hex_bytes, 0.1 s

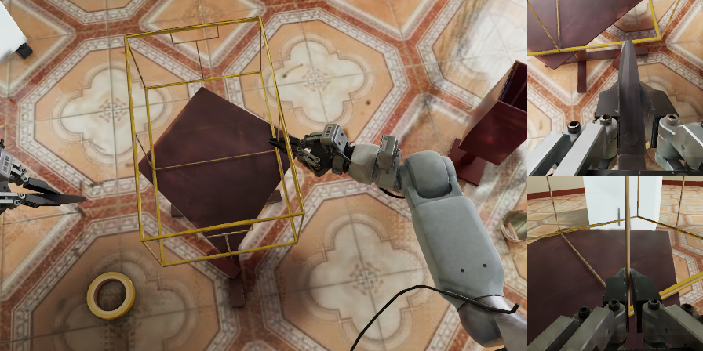R 21 868 449, -92 18 34, 34 -1 94, 5. L -337 743 281, 66 75 1, 4 -2 -100, 16. Camera 1186, 0 92 40, 100 0 0

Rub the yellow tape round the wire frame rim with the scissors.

800800800800800800FFF7737C68788497FB7ABFFF
